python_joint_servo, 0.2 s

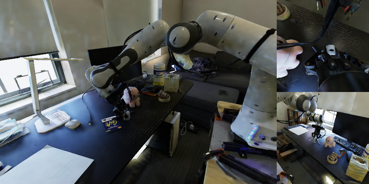R joints 5 66 13 -59 -16 91 -2, 599 108 36, -52 -21 -83, -38 92 0, 35. Camera 163 628 507, 50 -75 -43, -85 -53 -5
arm.servo_j([0.088, 1.152, 0.227, -1.038, -0.283, 1.590, -0.040])
arm.gripper.move(0.035)

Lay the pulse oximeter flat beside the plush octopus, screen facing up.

arm.servo_j([0.029, 0.981, 0.245, -1.321, -0.286, 1.774, -0.032])
arm.gripper.move(0.000)
